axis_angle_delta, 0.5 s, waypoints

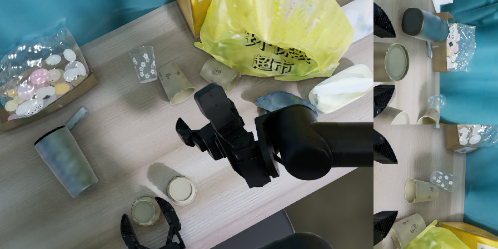R 339 -107 148, 60 7 -80, 9 -100 -3, 76. L 217 103 50, 97 0 -25, 0 -100 0, 76. Camera 187 1 1099, 15 -8 -99, -47 -88 0

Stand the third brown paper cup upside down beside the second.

right position: 5.9 0.0 -1.9; rotation: -0.13 0.98 -0.15 13.3; gripper: 7.7
left position: -1.7 0.1 5.2; rotation: 1.00 0.10 -0.01 0.3; gripper: 10.5
